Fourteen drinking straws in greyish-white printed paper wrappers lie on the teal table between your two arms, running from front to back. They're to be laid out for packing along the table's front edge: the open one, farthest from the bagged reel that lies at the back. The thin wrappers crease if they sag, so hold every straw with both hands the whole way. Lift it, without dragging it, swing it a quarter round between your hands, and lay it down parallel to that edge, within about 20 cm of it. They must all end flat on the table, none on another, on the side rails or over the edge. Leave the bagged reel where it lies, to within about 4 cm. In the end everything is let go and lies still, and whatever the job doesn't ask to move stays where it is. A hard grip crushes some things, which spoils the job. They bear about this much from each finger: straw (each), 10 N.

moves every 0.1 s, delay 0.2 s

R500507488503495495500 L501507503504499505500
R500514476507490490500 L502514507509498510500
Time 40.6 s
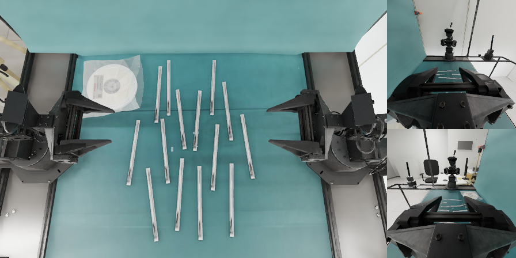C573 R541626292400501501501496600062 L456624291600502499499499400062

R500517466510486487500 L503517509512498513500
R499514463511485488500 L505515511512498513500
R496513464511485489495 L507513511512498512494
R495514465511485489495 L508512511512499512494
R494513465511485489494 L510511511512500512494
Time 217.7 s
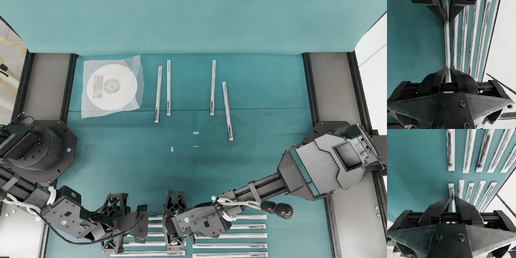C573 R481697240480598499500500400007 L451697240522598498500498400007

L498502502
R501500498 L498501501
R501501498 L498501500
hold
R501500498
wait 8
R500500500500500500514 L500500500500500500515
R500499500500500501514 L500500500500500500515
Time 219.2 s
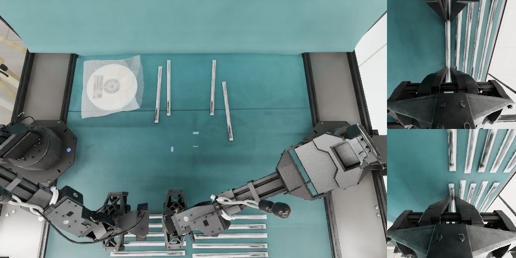C573 R481698241480598500500500400007 L451698241521598500501499400007

R499500500500500501509 L501500499499500500509
hold
hold
hold
hold
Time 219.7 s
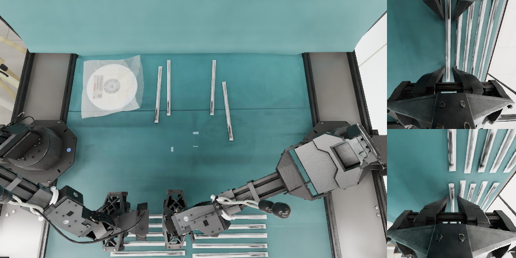C573 R481698241480598500500500400020 L450698241520598499502499400020

R500488500 L501488500
R500477499 L500477500
R502474503500502500506 L502474501500502499506
R503471506499503501506 L506475499499503498506
R510474516499507500500 L509480503499507500500
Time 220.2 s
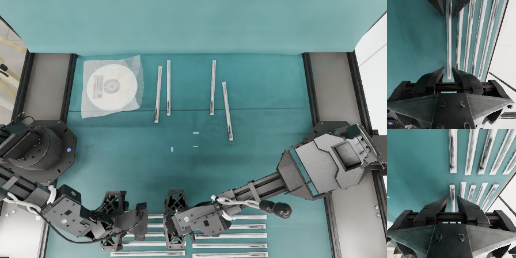C573 R483696241482598501499501400023 L449695242518598501500501400022

R518480527499512499500 L512481506499510501500
R522483534499514498500 L514483509499510501500
R521487540499514498500 L516485509499510501500
R520490541499514498500 L517488508499510501500
R520492540499514498500 L517490508499510501500
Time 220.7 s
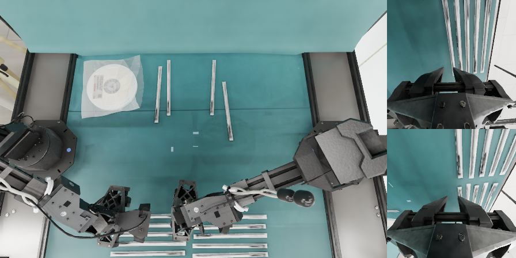C573 R491690250485599503485501401026 L451691246514599500483503402025

R514494527499509498500 L514491505499506500500
R513494527498509499500 L515492506499506500500
R516495531498511498500 L517493507500508501500
R518494538498513498500 L520495510500509501500
R513495529499509499500 L516496507500506501500
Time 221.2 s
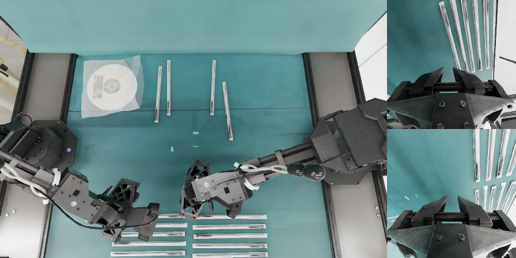C573 R498690262490599504471501404026 L455689249511599499469503405025

R512496530499509499500 L518496507500506501500
R515497532498510498500 L521495508500508501500
R517496539498513497500 L524496512501509501500
R512496531499510498500 L519495509501505500500
R512497531499510498500 L520495509501506501500
